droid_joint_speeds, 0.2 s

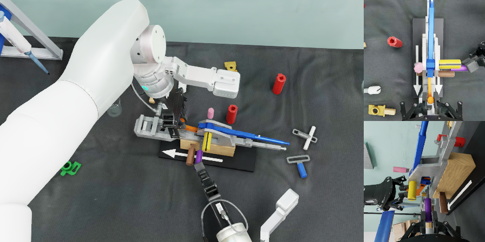R joints 16 25 -67 -90 115 -32 9, 468 31 77, 89 45 -7, 0 -16 -99, 11. L joints -94 11 127 -40 -56 11 -68, 558 80 120, -3 -29 -96, -100 9 0, 11. Camera 141 45 955, 45 4 -89, 8 -100 0

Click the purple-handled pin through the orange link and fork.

[0.00, 0.00, 0.00, 0.00, 0.00, 0.00, 0.00, 1.00, -0.01, -0.06, 0.00, -0.01, 0.01, 0.06, 0.02, 1.00]
